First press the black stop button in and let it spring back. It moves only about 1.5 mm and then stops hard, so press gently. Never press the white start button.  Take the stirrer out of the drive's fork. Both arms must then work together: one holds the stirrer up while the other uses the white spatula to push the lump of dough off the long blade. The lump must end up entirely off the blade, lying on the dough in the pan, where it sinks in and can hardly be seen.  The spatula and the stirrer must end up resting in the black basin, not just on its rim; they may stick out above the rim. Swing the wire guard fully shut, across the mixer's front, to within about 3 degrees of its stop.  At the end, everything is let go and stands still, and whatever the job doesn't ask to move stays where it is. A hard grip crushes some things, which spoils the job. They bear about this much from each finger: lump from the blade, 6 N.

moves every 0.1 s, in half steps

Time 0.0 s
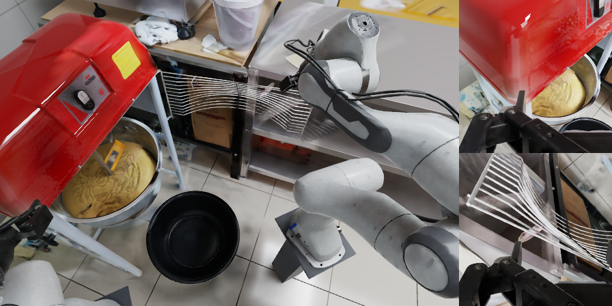C555 R548651418481588543408500460088e592606274 L396612295465553577591501541088e330644205

R504500501498508499463 L502502518502502501460
R507500503496516500463 L504504534504502501460
R513500505494526500466 L509506563509504503460e476484542
R519500507492532499476 L512506588513506505460e468480556
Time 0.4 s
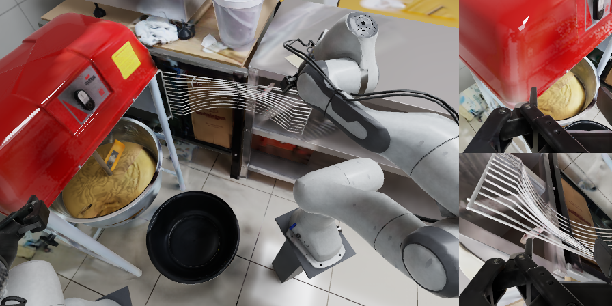C555 R548651418482588543407498464066e591606274 L395612297464552578591501541065e330643205

R524498509490536498484 L518510601515508506460
R526496510488536498493 L527512606513510505460
R524494509487536500500 L530512607513510505460
R522492508487536500500 L528510607515508506463e476464559
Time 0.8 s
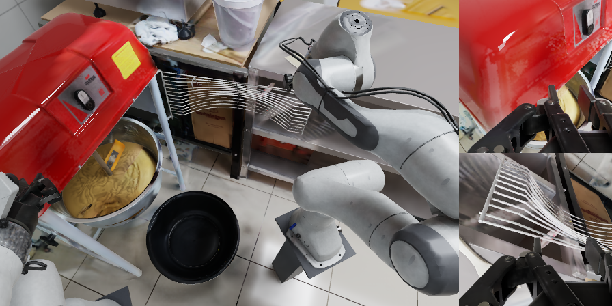C555 R550652419488590542402497479051e586604274 L396614311466546582593500538028e326642212

R516492508487530500500 L524506584513506505472e480466554
R516492508487530500500 L527508583513506505481
R516492508487532500500 L529506588514508503490
R517492506487534501500 L529506599516508504500
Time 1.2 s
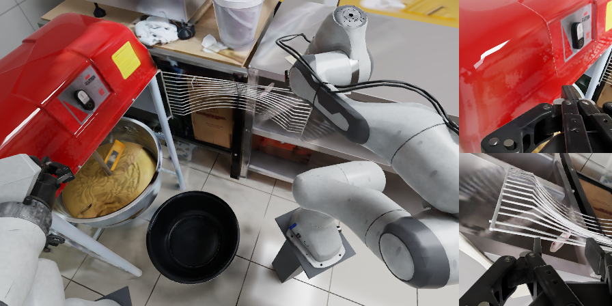C555 R553652420495592539400497495051e581601276 L398615326468539586594500535000e323639218

R515492506489528500500 L525506582511506504500
R515492506489528500500 L525508582511504504500
R515492506489530502500 L524506586513504505500
R515492506489534502500 L523504598515504506500
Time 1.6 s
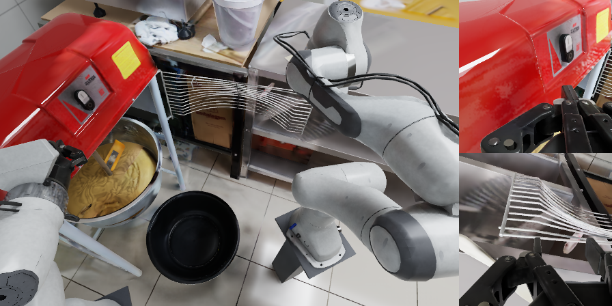C555 R555652420499593536400496508051e577599278 L401616337470533589595499532000e323635221

R512492507489528500500 L520506582511504506500
R512492507489530500500 L518512584511498506500
R514492507487534501500 L515512587514492507500
R514490507487536501500 L513512590516488508500
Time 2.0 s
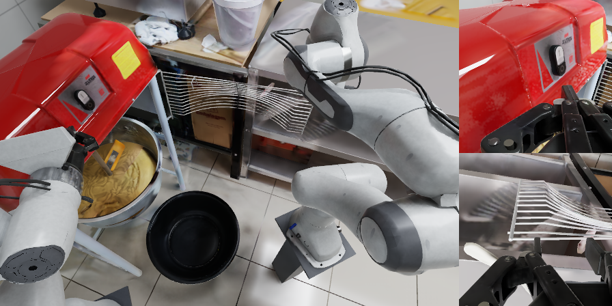C555 R557652421504594533403496522051e573597281 L402618349469527591595499532000e325628225

R518490509486540503500 L510522598517478513500
R520490510484544503500 L509528602519470513500
R516492508487538501500 L508520586515472512500
R515492510487540501500 L506520592516466514500
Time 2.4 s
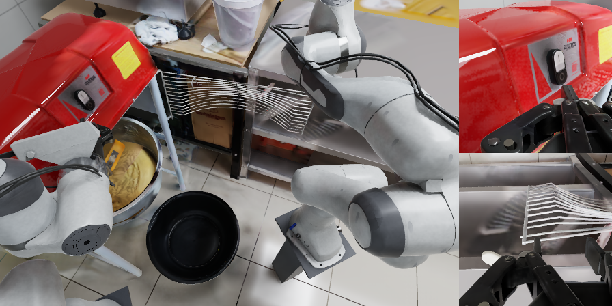C555 R560652422509596527408497540050e568593284 L403623359459519589591500541000e333612229

R514492509486540503500 L502514592518462515500
R512492507486536503500 L500510585519464513500
R512490507488534504500 L503510582517466513500
R510490508490530505500 L505506572515470512500
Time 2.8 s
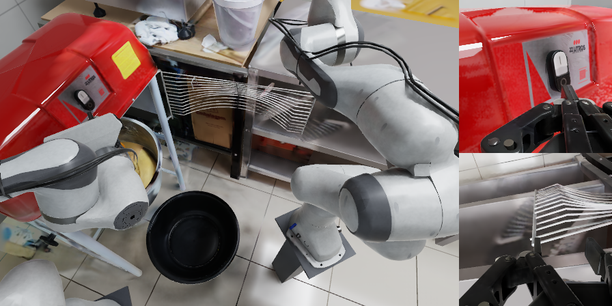C555 R563652423512597521416499554050e565591289 L402627368446512583584501555000e348594237

R508490507492528505500 L503500565515474512500
R505490504493524506500 L502496556514478509500
R503492503494522504500 L503494548512482509500
R502492501494518504500 L503492537511484506500
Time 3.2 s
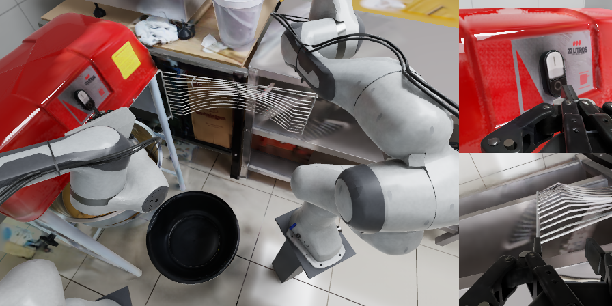C555 R564652424512598518421498562050e564589291 L403629374439507579579501562000e360586244

R504492501494520504500 L501492532511486506500
R506490502493524506500 L502492529509488505500
R509490503493528508500 L500494528509488505500
R509490503493530508500 L501494526509488505500
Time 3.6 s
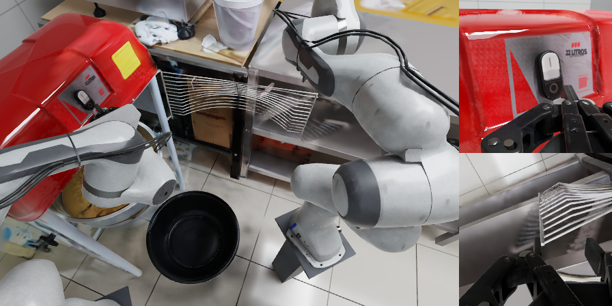C555 R565652424511598516428497570050e562588293 L402630378435503576576501565000e367583248

R505492504493522506500 L500492522507490505500
R501492503494514504500 L503490516505492504500
R497492501495510502500 L502490511506494502500
R496492499497508503500 L502488507504494501500
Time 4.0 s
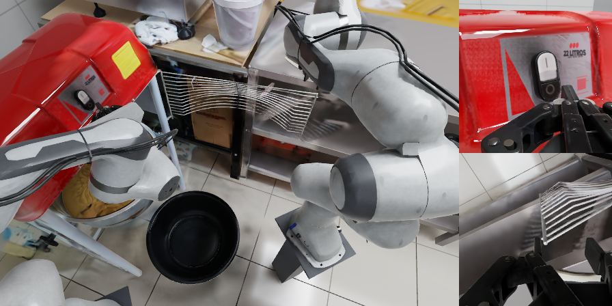C555 R566652425511598514433497574050e562588295 L403630380433502574574501567000e371582250

R496490499497506503500 L500490504504494501500
R496490499497504503500 L500490504504496501500
R498492499 L502492505
R498496499 L503496503
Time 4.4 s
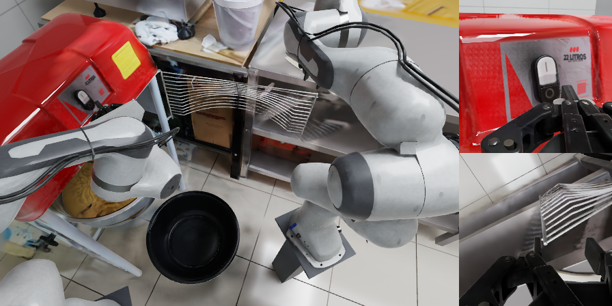C555 R566651424510599513434497575050e561587295 L403629380432500573573501568000e372581251

R500498500
hold
hold
hold
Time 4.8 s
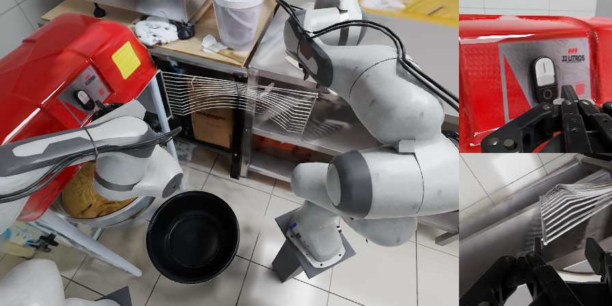C555 R566651425510599512434497575050e561587296 L403629380432500573573500568000e372581252

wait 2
L492502499
L487502500
L483502500
L480500501
L480500501
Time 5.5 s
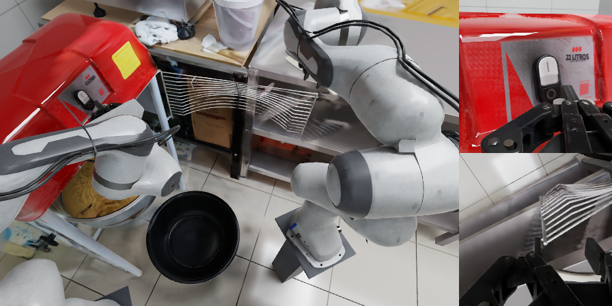C555 R566651425510599512434497575050e561587296 L401630381431500572572501569000e372581252

L480500501
L482500502
L482500502
L482502502
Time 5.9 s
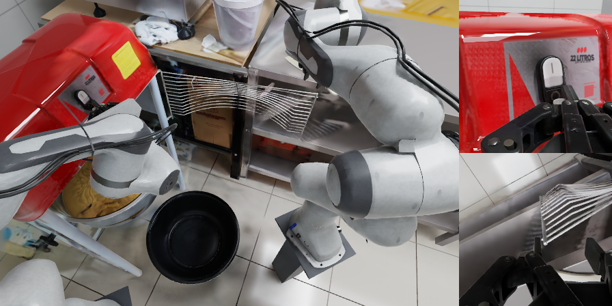C555 R566651425510599512434497575050e561587296 L399630381430500571571500570000e372581252

L484504503
L484504503
L487506501
L487508501
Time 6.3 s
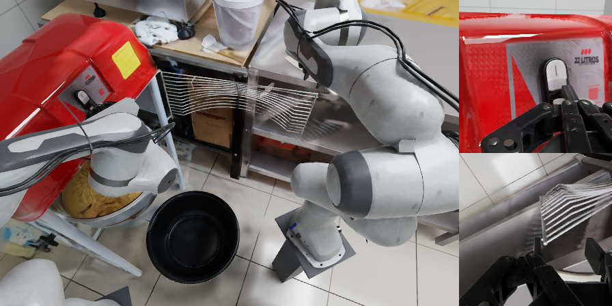C555 R566651425510599512434497575050e561587296 L398629382429500571571500571000e371581252

L487508501
L487510501498506499500
L487510501499506497500
L484512503499506497500
L483512504499506497500
L483512504498506499500
L483512504498506499500
L483512504498506499500
L484512503498506499500
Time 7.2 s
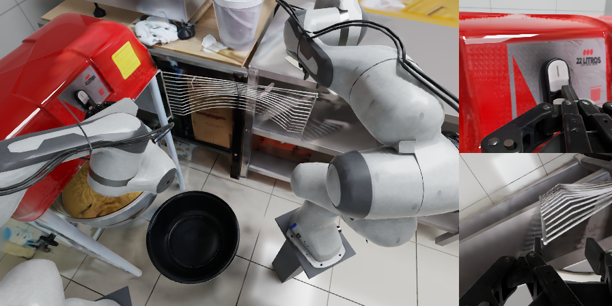C555 R566650424510599513434497575050e561587296 L397629382430499571571500570000e371581252

L484512503499506497500
L482512502
L500500500500500500500
hold
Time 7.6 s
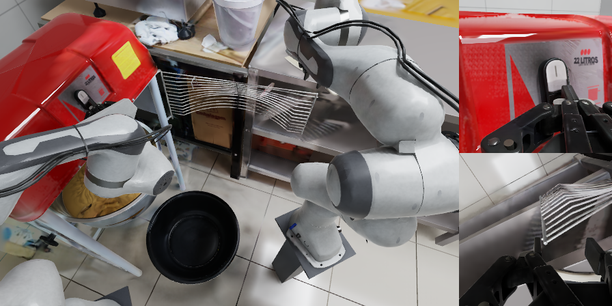C555 R566650424510599513434497575050e561587296 L397630383431499573573500569000e370582251

hold
hold
R502502501499508502500 L508498496500500500540
R505502504499516504500 L517496494500500500540
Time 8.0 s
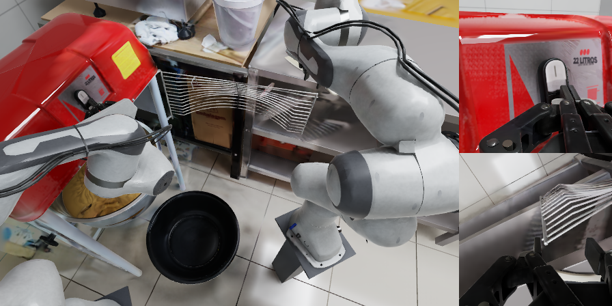C555 R566651424509599512435497576050e560587296 L398629383432499573573500568008e370582251

R512500507495532507500 L540508483495502496540
R518500509495546509500 L562520472490504492540
R520500514494550511500 L575542466485508490533
R521498518492550510500 L582558464481512487525
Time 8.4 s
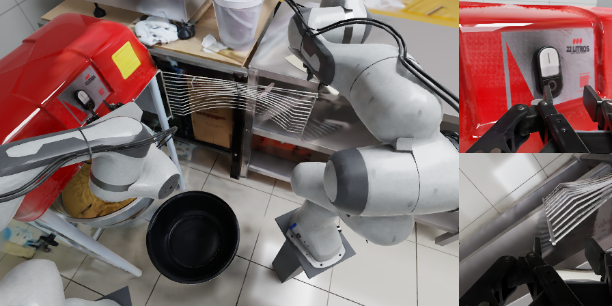C555 R568651424507599510448495585050e559587297 L403633380433505574574500567043e371582251

R518496522492546510500 L579568465480514486516
R515494523492544510500 L561582469480514486507
R513494522492542510500 L545590472480514486500
R513494522493542508500 L533600474480514486500
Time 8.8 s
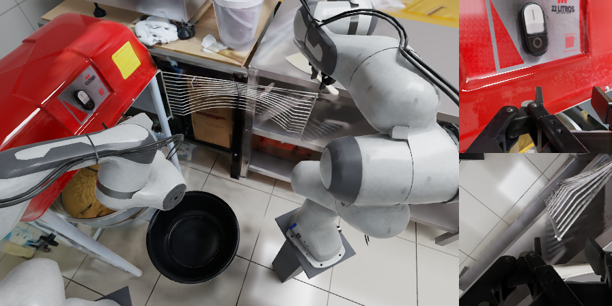C555 R571652425504600507463495593050e558586300 L410642377437515576577501563055e371581252

R510494519493534506500 L525578479485512488500
R510494519493534506500 L518580479485512488500
R510494519493536506500 L518584481485512488500
R510494519495538509500 L516596480483514487500
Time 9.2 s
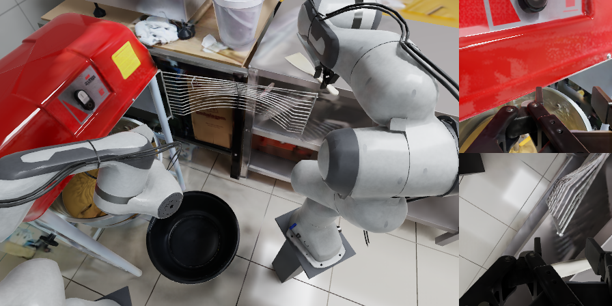C555 R573651426502600505479496598050e558584303 L411656374442525578581502559055e370582253

R508494518495532507500 L515580482487512489500
R510496519495534507500 L513580483487512489500
R511496517495536509500 L514582486489512489500
R513496518497538509500 L513592488487514489500
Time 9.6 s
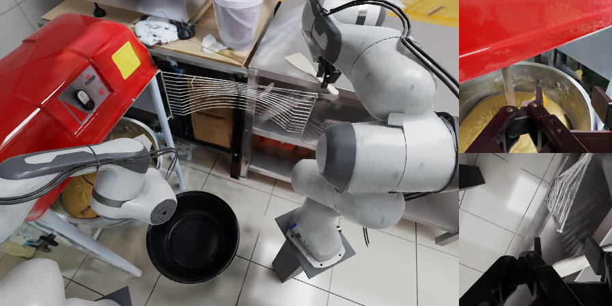C555 R574652427499600504493496600050e557584305 L410669372446534577583502556055e370582253

R511494517497532507500 L512574490490512492500
R513494518497534507500 L502574494494510493500
R512494519497536509500 L492576499496508494500
R514494520498540510500 L482584504497506497500
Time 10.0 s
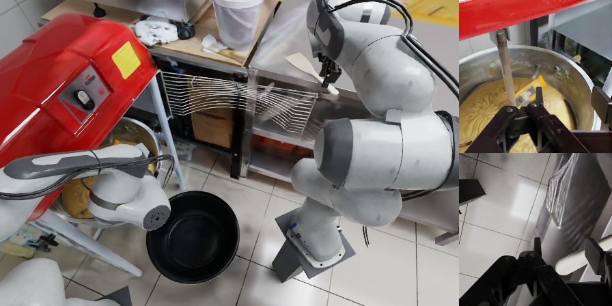C555 R576651427496600505506496600050e557584306 L408680371450539577584501554055e371582255

R512496519497532507500 L486566503497506497500
R514496520497532507500 L476564506500502500500
R514496520498534510500 L471564510
R515496523498538510500 L458572514502500501500
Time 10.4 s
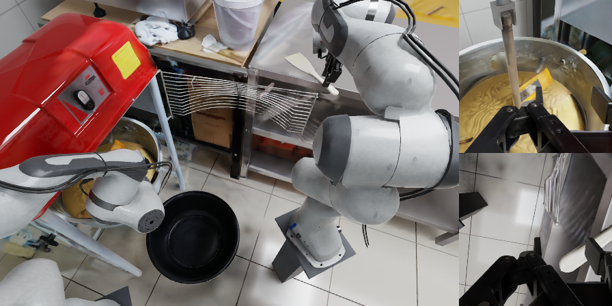C555 R578651428493600505520496598050e556583307 L402689372450539577584501555055e375581259

R514496520499534508500 L465562513
R515496523499534508500 L463564514501498503500
R514496525499536508500 L464566516
R516496525501540509500 L458572521504498501500
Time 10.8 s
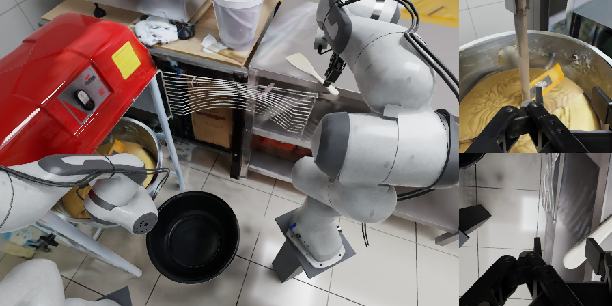C555 R579651428490599506533497594050e556583307 L394698373447539575582501557055e383580264

R514496525501534509500 L466560522
R516496525502534507500 L464558534503498503500
R517496528504536508500 L462556544503498503500
R519498529504540508500 L456560550501498503500
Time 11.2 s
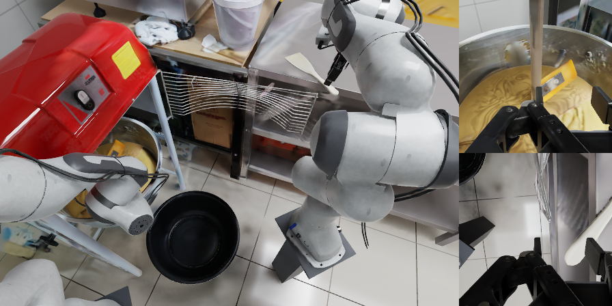C555 R581651429487599509546498589050e555583308 L386707374445538574580500560055e394580271

R518498526504534508500 L464550544
R519502524504534508500 L462552550501498503500
R519502524504536506500 L460552556501496503500
R519504524504540506500 L455556562501496503500
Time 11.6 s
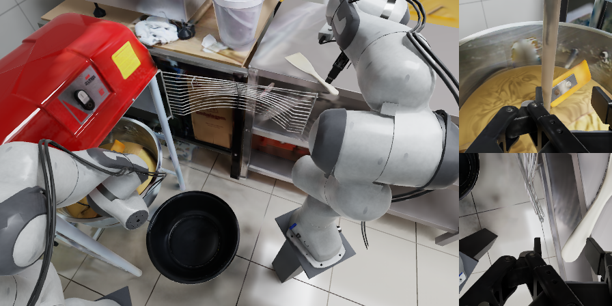C555 R583650431485598512557498582050e554583308 L377714379442538572578500563055e407584279

R516506521504534506500 L464548557
R516506519504534506500 L468550556499498502500
R516506519504534506500 L473550554
R517506517504534506500 L480548552500500500500
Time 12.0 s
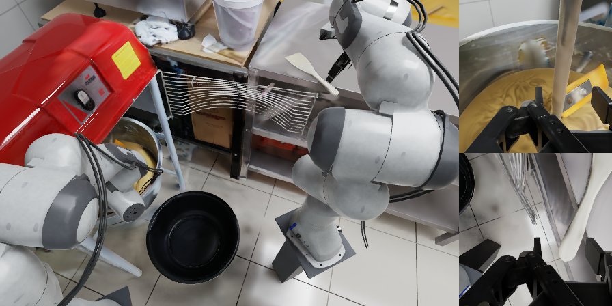C555 R585651432484597516567499574050e554583309 L368719385438537569575501566055e417590289

R514504514505532504500 L484544548
R512504513505528504500 L490540543500502500500e528542551
R512504513506530502500 L499534538
R513506511507530503500 L504528534499502497500
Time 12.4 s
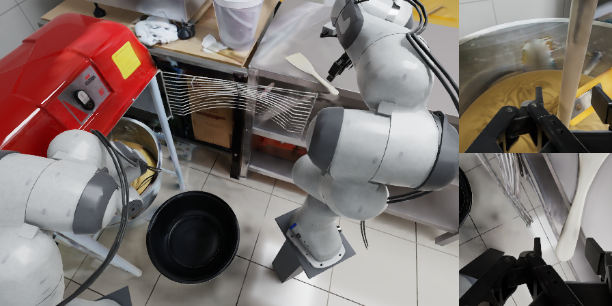C555 R586651433483597519575500567050e553583308 L363724388436536568573502568055e421595295

R513506511507530503500 L508524531
R514508509506530502500 L510520529
R512508509506530502500 L511518528
R510506508504526501500 L514516525
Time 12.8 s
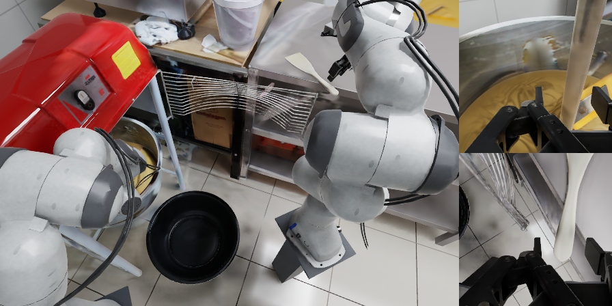C555 R587651434484596522580500560050e552584307 L361725390436537567573502569055e421597298

R511506511506528502500 L520514520
R513506511506530502500 L523512517
R511506511504526501500 L526510516
R507506509502520501500 L526508516
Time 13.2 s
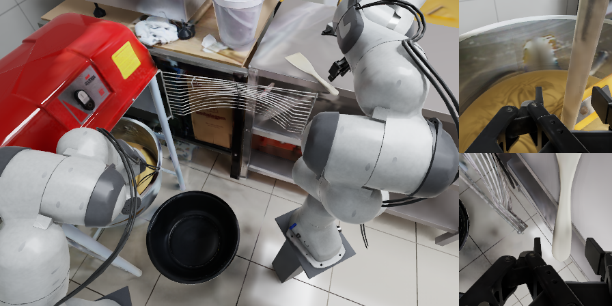C555 R589652434484595525585500552050e551584307 L361726391436537567573502569055e422599299

R505504508503514499500 L526506516
R503502510503512499500 L520504514
R504502508503512499500 L514504509
R504502508503512499500 L505502504
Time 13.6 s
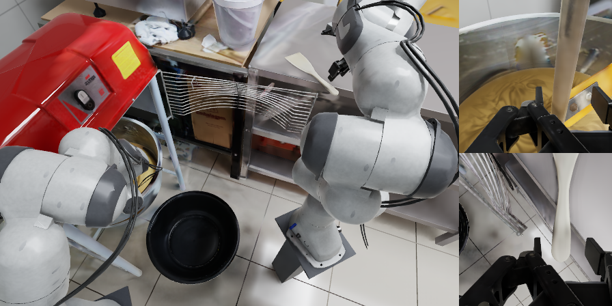C555 R589652435485595527587500550050e551585307 L364727393438538569574501567055e422599299

R504502506501510498500
R503502503
hold
hold
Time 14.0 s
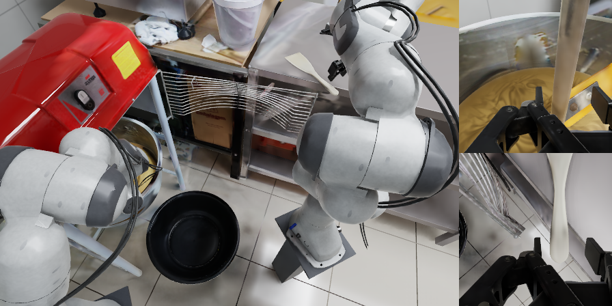C555 R589653435487595527589499546050e549585307 L363727393438538569574501567055e422599300

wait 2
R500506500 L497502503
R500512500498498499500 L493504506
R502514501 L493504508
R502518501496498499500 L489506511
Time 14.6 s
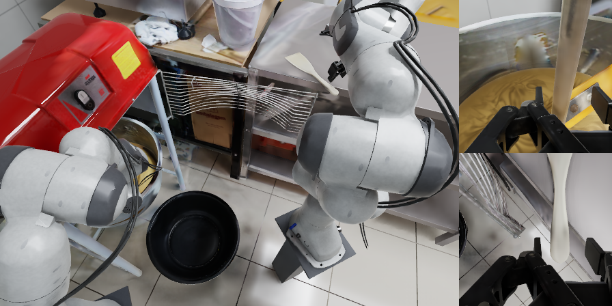C555 R589654435487595527589499546050e549585307 L363727393438538569574501567055e422599300

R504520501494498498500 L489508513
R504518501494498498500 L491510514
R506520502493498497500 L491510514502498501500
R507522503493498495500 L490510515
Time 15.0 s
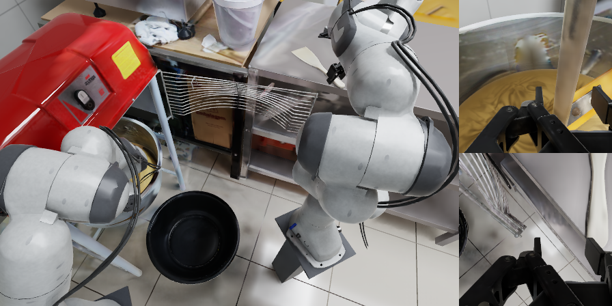C555 R589656434487596526589500546050e549585307 L361728395438538569574501567055e422601302

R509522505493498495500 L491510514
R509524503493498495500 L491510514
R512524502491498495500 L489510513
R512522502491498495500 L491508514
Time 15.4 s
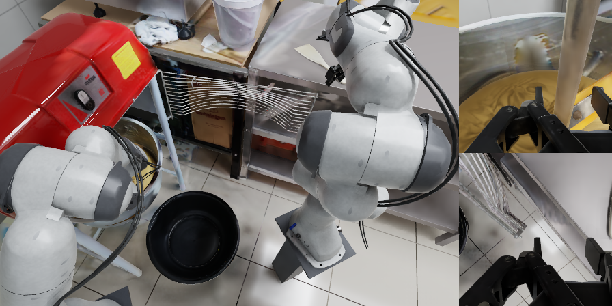C555 R589658435487596524589500546050e549584308 L360729397437537568574500567055e423602304

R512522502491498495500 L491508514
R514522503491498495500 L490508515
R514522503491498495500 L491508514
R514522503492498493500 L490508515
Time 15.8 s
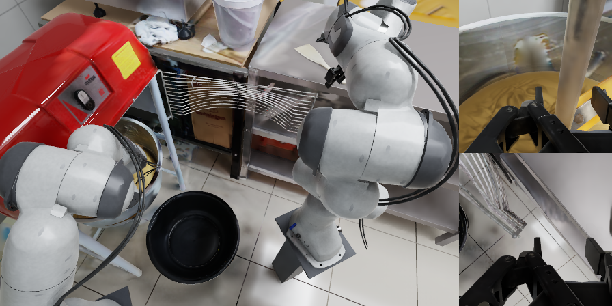C555 R589661435487597522589501546050e550584310 L358730398437537568574501568055e423604305

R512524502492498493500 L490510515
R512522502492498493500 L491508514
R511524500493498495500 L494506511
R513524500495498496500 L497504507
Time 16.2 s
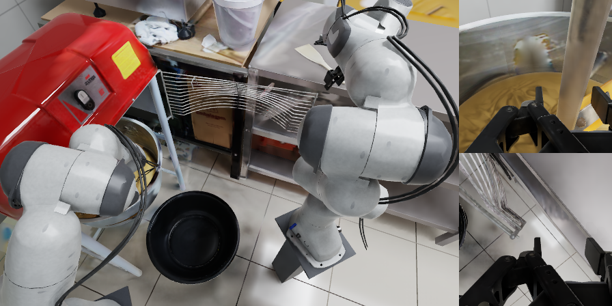C555 R589663435488597521589501546050e550583311 L357731400437537568574501568055e423605307

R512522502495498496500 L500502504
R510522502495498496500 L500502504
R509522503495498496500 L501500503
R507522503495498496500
